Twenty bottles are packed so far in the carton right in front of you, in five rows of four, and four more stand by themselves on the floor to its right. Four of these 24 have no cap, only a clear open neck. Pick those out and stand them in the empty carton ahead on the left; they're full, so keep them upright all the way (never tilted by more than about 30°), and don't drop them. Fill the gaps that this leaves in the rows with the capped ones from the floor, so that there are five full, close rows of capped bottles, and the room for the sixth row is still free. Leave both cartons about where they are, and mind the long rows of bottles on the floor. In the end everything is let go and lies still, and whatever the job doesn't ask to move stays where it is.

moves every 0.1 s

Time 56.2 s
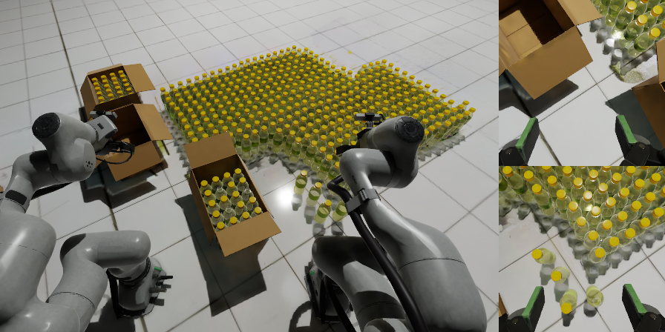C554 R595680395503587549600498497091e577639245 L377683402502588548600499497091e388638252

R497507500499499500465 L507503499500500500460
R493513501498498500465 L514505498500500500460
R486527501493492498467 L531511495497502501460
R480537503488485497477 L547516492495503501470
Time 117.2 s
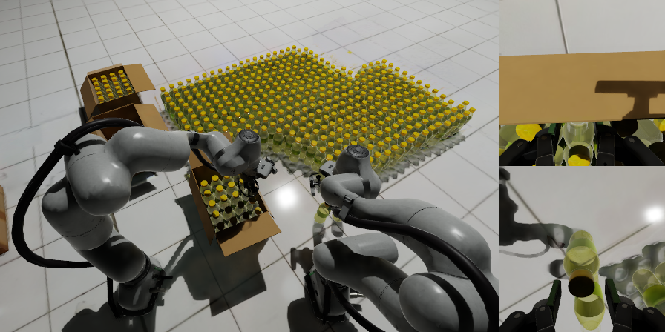C554 R585738373501600500503500600056e593626262 L498738389499600499539499408043e409618333

R494504499 L496501499
R495502499 L496501499
R496501499 L496501499
R497499500 L496501499
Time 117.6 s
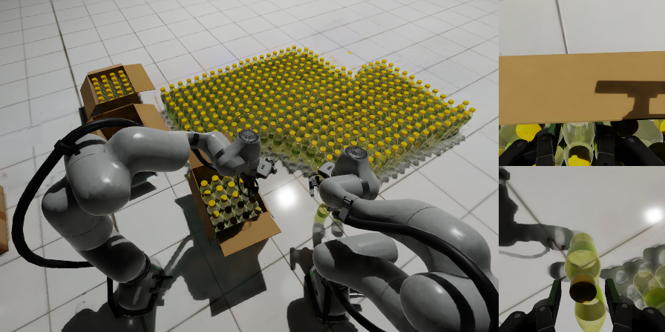C554 R584738372500600500503500600056e594626263 L498738390500600499539499408043e409618333

R498499500 L496501499
R498499500 L496500499
R498499500 L497499499
R498499500 L498497499
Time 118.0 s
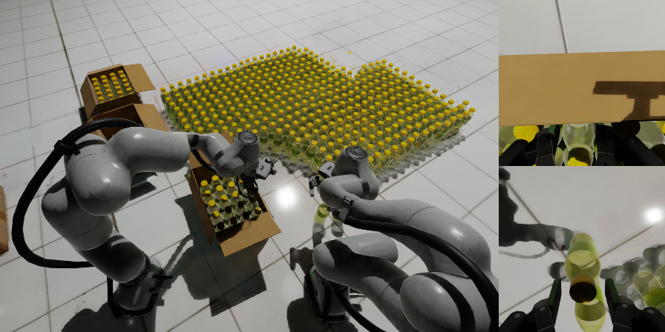C554 R584738372500600500503500600056e594626263 L497739389500600499539499408043e409618333

R498499500 L498497500
R498499500 L498497500
L499497500
L499497500
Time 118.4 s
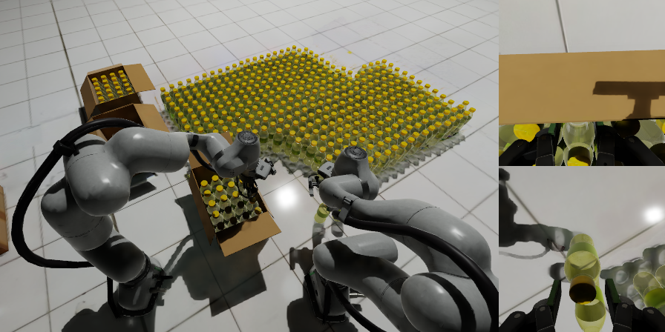C554 R583738372500600500504500600056e594626263 L497739389500600499539500408043e409617332

L499497500
L499498500
L499498500
L499498500
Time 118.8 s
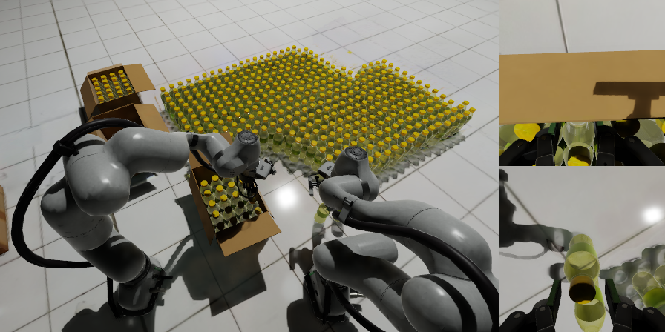C554 R583738373500600501504499600056e594626262 L497738389500600500539500408043e408617332

L499498499
L499498499
hold
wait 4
R501500500500500500460 L500500499500500500460
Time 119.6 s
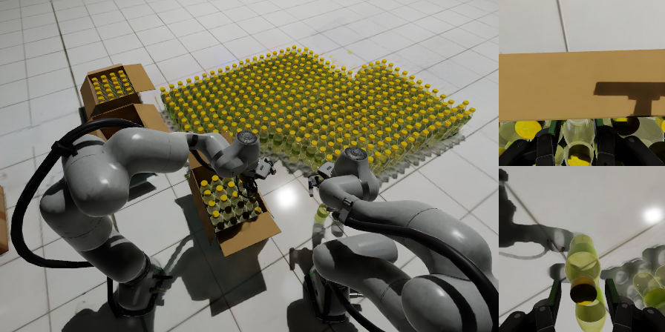C554 R583738372500600500504500600055e594626262 L497738389500600500539500408041e408617332

R501500500500500500460 L500500500500500500460
R501500500500500500460 L500500500500500500462
R501500500500500500460 L500500500500500500472
R501500500500500500466 L500500500500500500476
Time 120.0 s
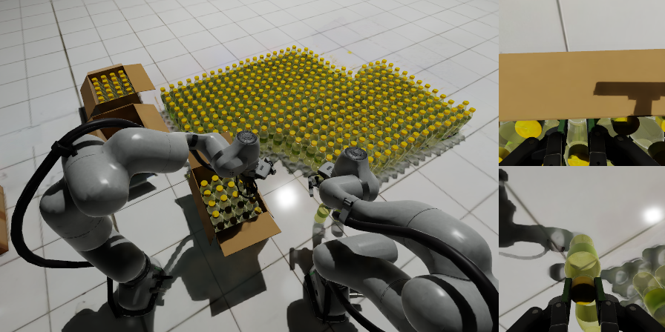C554 R583738372500600500504500600030e594626262 L497738389500600500539500408025e408617332

R501500500500500500470 L500500500500500500475
R501500500500500500470 L500500500500500500475
R501500500500500500470
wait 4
R501493500 L500493500
R501487500 L500486500
R501476500 L500472500
R501465500 L500459500
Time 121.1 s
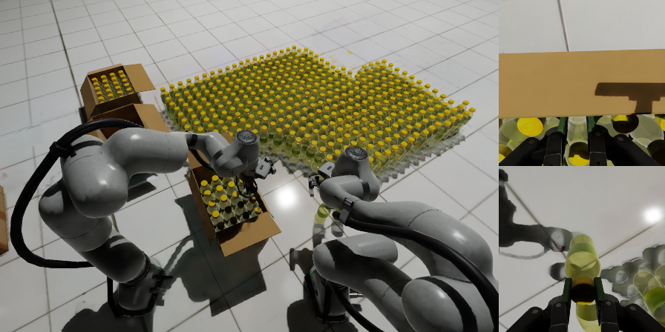C554 R583737372500600500504500600030e594627260 L497736389500600501539501408025e407617330

R500446501 L500443499
R498432502 L501431499
R495421502 L502424499
R491416501 L502422499
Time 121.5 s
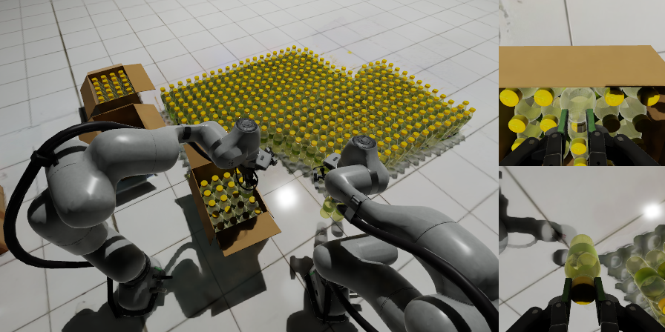C554 R586722373502600501505499600030e596632255 L496720389499600502541502409025e403615324

R489417500 L502421499498502500490
R488420499499499503490e510505497 L502421499497502499490
R487429499498498503490e509500503 L502428500497502499490
R487437499498498503490 L503435500496503499490
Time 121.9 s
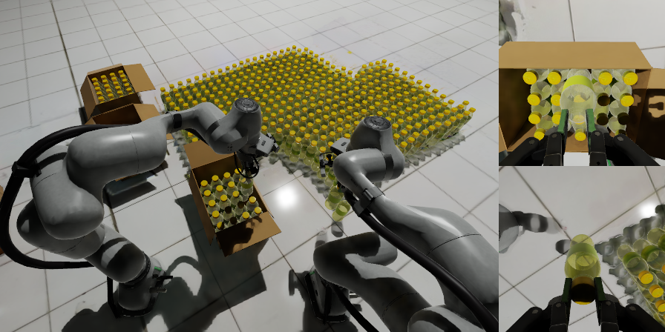C554 R587703373502600502505498600030e597635252 L496699389499600503542503409025e400613318

R486451499498498502490 L503450501496503499490
R486461499498499502490 L503462501496503499490
R485473499498499502490 L503477502496503499490
R485480499497499502490 L503486502495503499490
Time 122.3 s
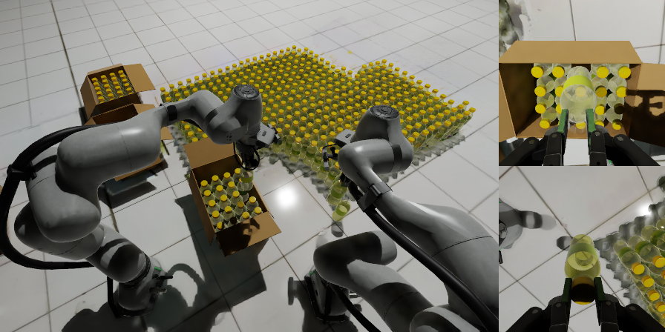C554 R587694373502600502505497600030e598635252 L496689389499600504542504409025e399613317

R485485499497499502490 L503490501495503499490
R485487499497499502490 L503492501496503499490
R485487499498499502490 L503492502496503499490
R485487500498499502490 L503492502496503499490
R485487500498499502490 L503492502496503499490
R485487500498499502490 L503492502496503499490
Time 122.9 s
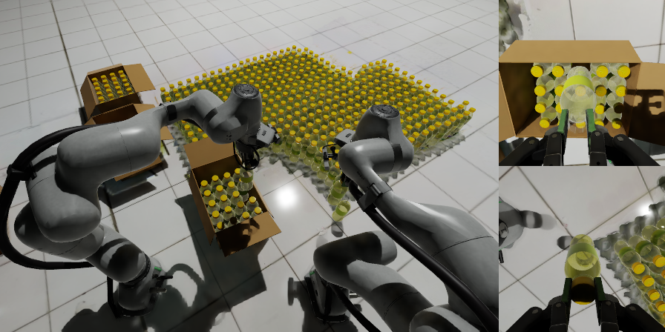C554 R587694373502600502505498600030e598635252 L496689389499600503541503409025e399613317

R485487500498499502490 L503492502496503499490
R485487500498499502490 L504493502497502499490
R487489500498499502490 L504495502
R492492500 L504499501
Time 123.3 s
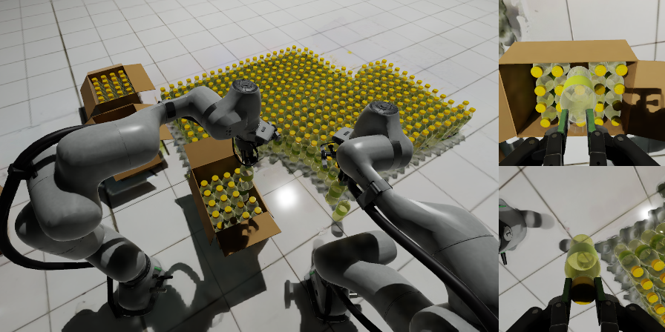C554 R584691372500600501504499600030e598634253 L496687389500600501540501408025e399613318

R496497501 L503501500
R499499500 L502501500
L502501500
hold
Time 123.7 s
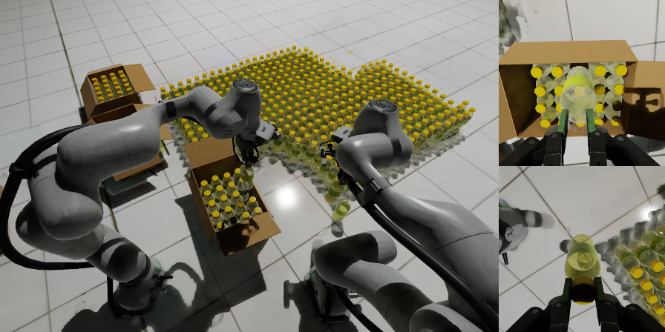C554 R583691372500600500504500600030e598634254 L497687389500600501540501408025e400613318

hold
hold
hold
hold
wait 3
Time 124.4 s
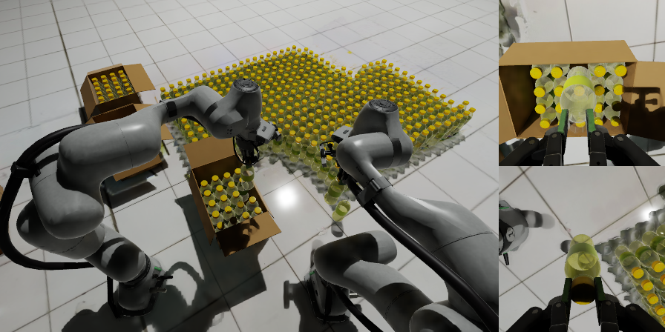C554 R583691372500600500504500600030e598634254 L497687389500600500539500408025e400613319

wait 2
R500493500 L499492499
R499485500 L499484500
R490474503500497500490 L492468504500499500490
R480465505500496500490 L485456508
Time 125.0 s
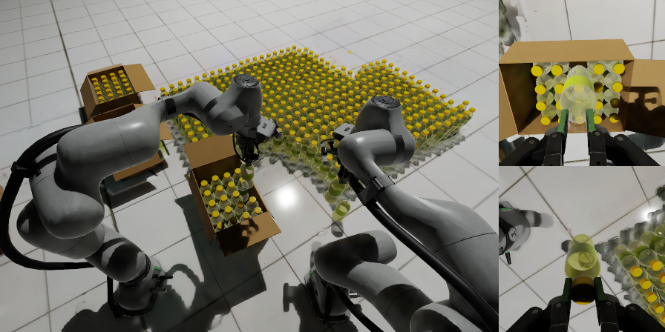C554 R582687372499600500503500600030e598633254 L496683389500600499540500408025e400613319

R467465509500494499490 L467450520500496500490
R458469512500493499490 L451450528501493500490
R452478514499492499490 L436460536501491500490
R450485514499492499490 L428471539501491499490
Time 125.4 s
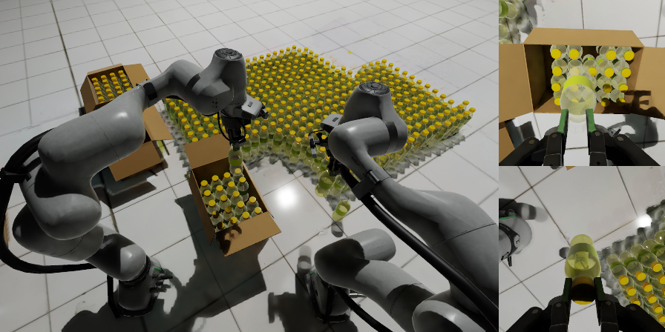C554 R569677374499600501496499600030e599630259 L483669398500600499545500411025e397613317

R449490515498492499490 L424484540501491499490
R449493515499492499490 L423493539500491500490
R449495517499493499490 L423500538500490500490
R449497518500493499490 L423504537501490500490
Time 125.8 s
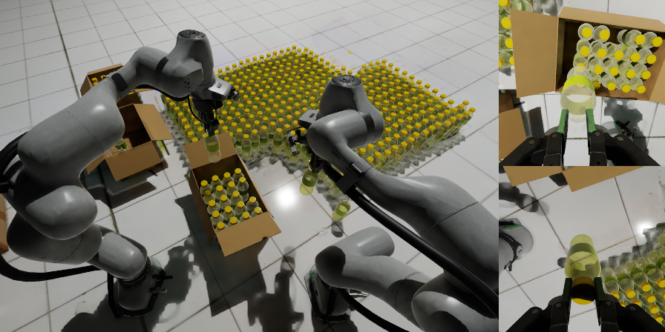C554 R554675375500600499487501599030e598625267 L460664411500600499553499416025e392612315

R448499521501493499490 L423505536501490500490
R447500522502493500490 L422505536501491500490
R446500523502493500490 L422505537502491501490
R446501523502493501490 L422504538502491501490
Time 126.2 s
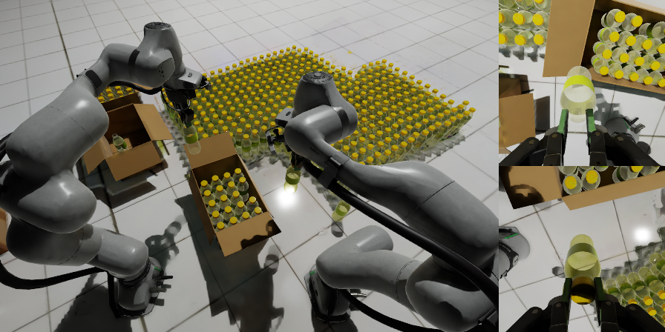C554 R537675378501600498479502598030e595620275 L437665422502600498562497421025e390612315

R446501523502493501490 L422504539502491502490
R446502523502493501490 L423504541502491502490
R446503523502493501490 L424505544502491502490
R445504524502493500490 L425504547502491503490
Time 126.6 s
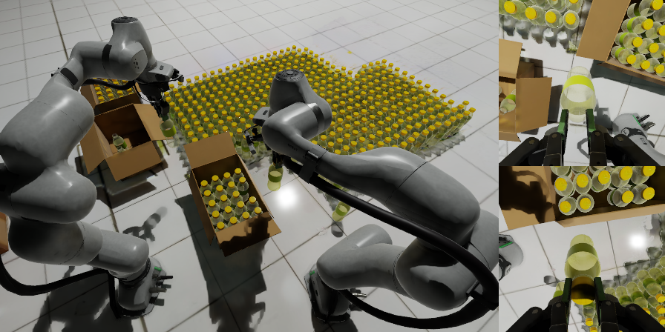C554 R521675381501600498471502596030e590616284 L413665432503600498569497428025e388612317

R445506524502493501490 L426503550502491503490
R445508524502493501490 L426502552502491503490
R449512523502494501490 L426503553502491503490
R452516522502495501490 L425503554502491503490
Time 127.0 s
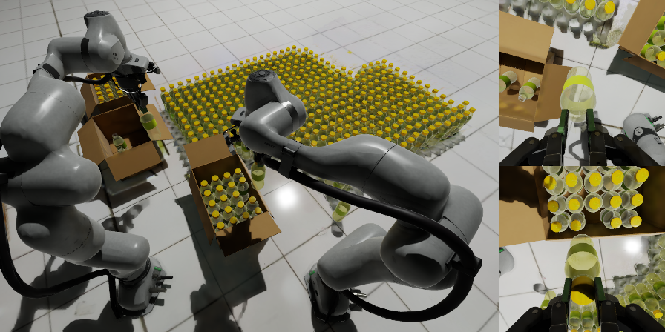C554 R505678384501600499464502593030e583613294 L390666443503600499576497435025e386613326

R462519520501496501490 L426508553501491503490
R470521518 L427511553501491503490
R482519515 L435519549501492503490
R490516512 L442525545501493502490
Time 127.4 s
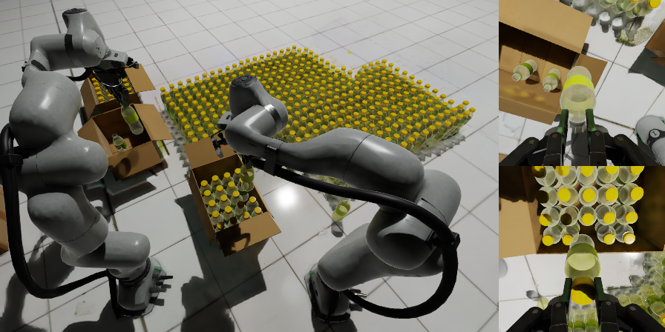C554 R496684386502600497461503592030e578612301 L367669455501600499581499442025e384616338

R496510510503501502490 L456532538501495501490
R499505508503501502490 L466537533501496501490
R501502507503501502490 L478536525
R501501506503501502490 L486534519
